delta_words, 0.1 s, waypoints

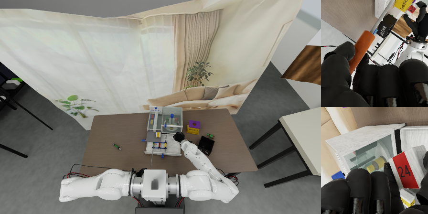R 143 1176 568, 11 95 29, 40 22 -89, 44, tips -33 -117 200, -7 -169 189, -18 -126 102, 0 -129 94, 5 -127 81. L -118 1192 262, 50 83 25, 84 -53 7, 17, tips -16 147 188, -7 163 184, -16 121 101, -5 122 92, 9 124 83. Camera 1317, -2 78 62, 100 3 0

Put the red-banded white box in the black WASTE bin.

R right 90 away 20 tipnear 4 cw 21 tipleft 5 close 44t499499500i500500500m500500500 L up 1 away 1 tipaway 0 close 17t500500500i500500500r500500500
